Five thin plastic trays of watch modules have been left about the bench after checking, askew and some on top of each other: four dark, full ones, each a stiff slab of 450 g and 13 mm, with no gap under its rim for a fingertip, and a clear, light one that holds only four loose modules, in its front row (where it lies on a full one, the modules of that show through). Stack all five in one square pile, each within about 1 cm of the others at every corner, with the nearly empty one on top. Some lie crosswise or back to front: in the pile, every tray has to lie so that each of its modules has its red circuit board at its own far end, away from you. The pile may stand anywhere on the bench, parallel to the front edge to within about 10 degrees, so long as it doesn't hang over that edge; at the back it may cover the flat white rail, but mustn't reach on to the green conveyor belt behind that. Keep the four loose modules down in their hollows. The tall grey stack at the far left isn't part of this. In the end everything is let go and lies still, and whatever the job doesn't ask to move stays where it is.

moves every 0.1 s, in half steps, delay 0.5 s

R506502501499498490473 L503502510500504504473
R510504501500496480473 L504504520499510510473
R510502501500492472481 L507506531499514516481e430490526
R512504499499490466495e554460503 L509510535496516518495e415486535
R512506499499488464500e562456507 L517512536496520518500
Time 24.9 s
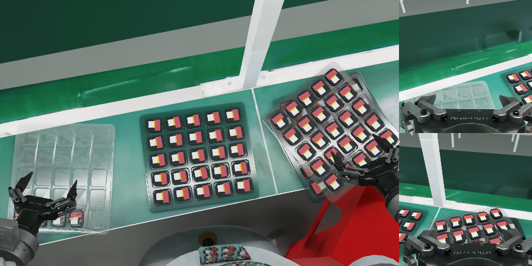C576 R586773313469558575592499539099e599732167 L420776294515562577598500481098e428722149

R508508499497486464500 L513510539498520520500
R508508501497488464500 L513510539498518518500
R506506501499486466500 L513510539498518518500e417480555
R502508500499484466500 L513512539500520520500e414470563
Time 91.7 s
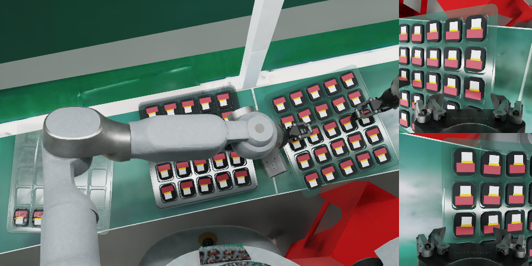C576 R603807334482598494407481468078e622655293 L560805319549586516420551470076e436720298

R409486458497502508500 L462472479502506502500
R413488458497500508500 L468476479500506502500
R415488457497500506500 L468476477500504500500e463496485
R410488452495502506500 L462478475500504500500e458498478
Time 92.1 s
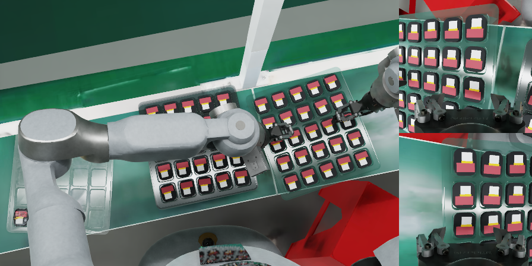C576 R591804332482598494407481470078e619651294 L548803317545588514417547470076e427718296

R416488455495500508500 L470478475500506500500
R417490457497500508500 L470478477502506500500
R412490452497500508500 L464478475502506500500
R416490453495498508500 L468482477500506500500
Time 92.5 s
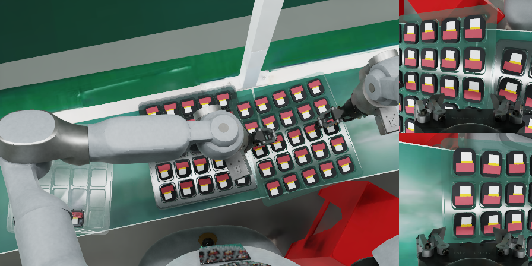C576 R578802326482598495406481472078e616649295 L535802312540591511414541471076e418714293

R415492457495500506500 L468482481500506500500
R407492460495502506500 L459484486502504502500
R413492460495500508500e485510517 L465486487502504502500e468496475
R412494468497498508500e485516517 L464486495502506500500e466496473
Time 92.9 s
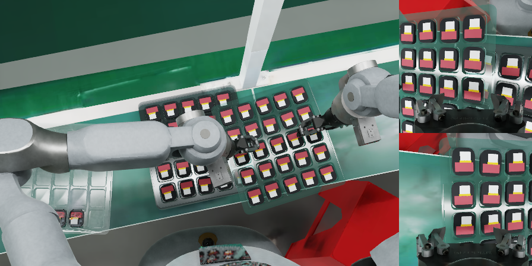C576 R567802321481598496405481474078e613648297 L525801307536593509411537472076e410712290

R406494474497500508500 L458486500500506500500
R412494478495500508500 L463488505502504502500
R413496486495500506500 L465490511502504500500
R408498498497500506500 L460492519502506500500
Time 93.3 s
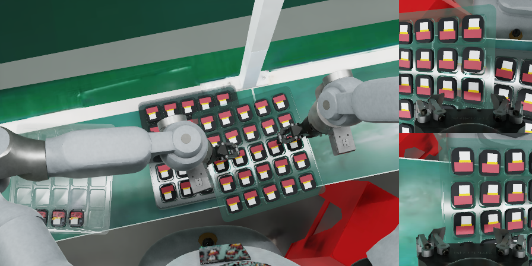C576 R555801317481598496405481476078e607648301 L512801304531595507409532474077e402709285

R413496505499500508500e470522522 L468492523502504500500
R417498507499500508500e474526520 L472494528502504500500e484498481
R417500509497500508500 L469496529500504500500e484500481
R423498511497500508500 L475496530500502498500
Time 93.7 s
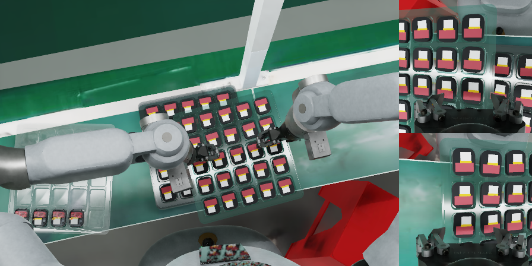C576 R540802315481598495404481478078e601652306 L498802304526597504406526476077e395707279

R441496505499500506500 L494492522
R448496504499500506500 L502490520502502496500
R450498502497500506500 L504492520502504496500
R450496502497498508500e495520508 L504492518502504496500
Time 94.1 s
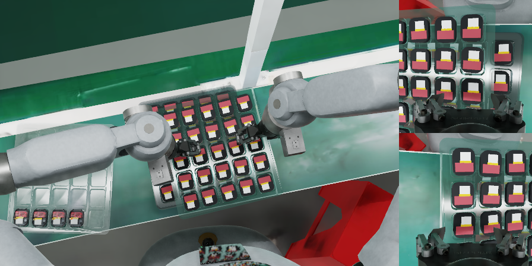C576 R530803318481598496404481479079e595655309 L487804308521598503405522478077e391705275

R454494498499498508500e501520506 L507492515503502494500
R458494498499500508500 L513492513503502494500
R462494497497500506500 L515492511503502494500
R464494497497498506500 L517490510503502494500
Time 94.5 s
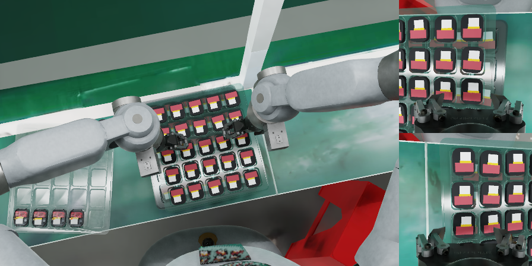C576 R524804321481598496404481480079e590658312 L481805311519598502404519478077e389704273

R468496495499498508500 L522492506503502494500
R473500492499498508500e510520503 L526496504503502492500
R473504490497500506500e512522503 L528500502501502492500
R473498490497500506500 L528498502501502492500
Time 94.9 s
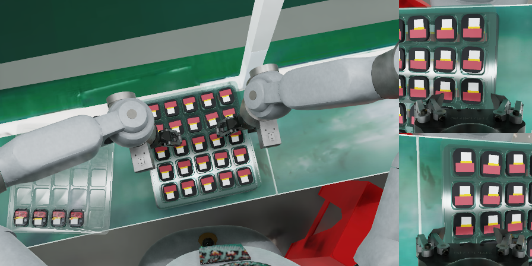C576 R521805322481598496404481481079e590660313 L478806313518598502404518478077e388703272

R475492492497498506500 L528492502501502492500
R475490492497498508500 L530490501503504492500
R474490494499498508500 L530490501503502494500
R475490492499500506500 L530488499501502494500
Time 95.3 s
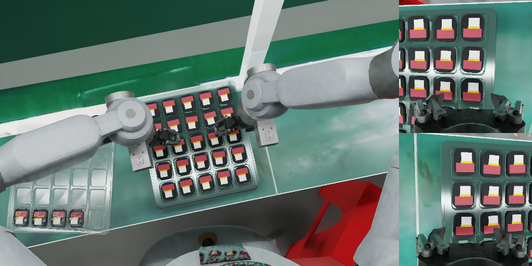C576 R520807323481598496404481481079e590662314 L477807313518598503404518478077e388703272

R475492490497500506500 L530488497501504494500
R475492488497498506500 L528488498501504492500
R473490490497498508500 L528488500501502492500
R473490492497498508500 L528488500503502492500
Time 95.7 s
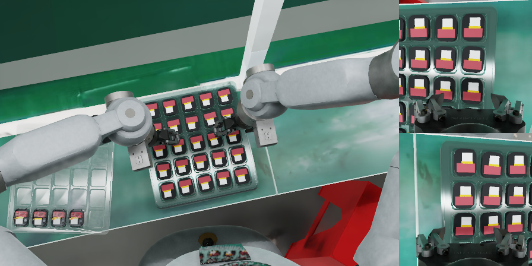C576 R520807323481598496404481480079e590663314 L477807314518598503404518478077e388704272

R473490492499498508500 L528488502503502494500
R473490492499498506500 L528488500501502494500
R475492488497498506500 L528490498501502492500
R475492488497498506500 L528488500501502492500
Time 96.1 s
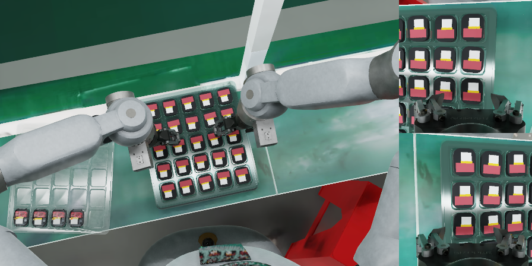C576 R520807323481598496404481481079e590663314 L477807313518598502404518479077e388704272

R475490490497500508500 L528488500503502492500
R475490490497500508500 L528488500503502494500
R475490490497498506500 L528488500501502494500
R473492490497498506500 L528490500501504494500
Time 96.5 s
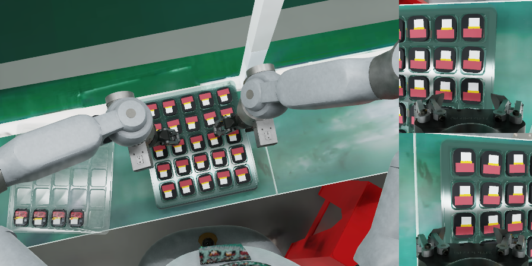C576 R520807323481598496404481480079e590663314 L477807313518598502404518478077e388704272

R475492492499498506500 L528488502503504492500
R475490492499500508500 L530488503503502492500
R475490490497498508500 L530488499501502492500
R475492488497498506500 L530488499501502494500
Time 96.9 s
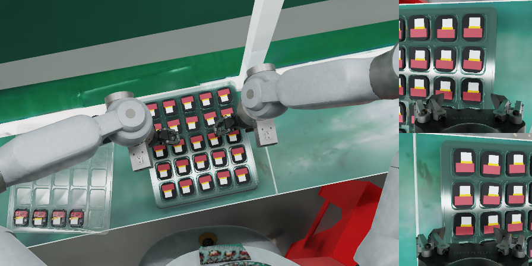C576 R520807323481598496404481481079e590663314 L477807313518598503404518478077e388704272

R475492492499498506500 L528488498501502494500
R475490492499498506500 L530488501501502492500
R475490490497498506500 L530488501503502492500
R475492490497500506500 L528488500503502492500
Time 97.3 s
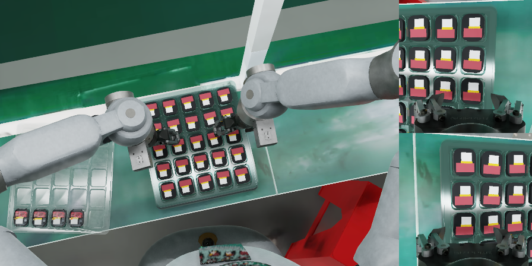C576 R520807323481598496404480480079e590663314 L477807314518598503404518478077e388704272

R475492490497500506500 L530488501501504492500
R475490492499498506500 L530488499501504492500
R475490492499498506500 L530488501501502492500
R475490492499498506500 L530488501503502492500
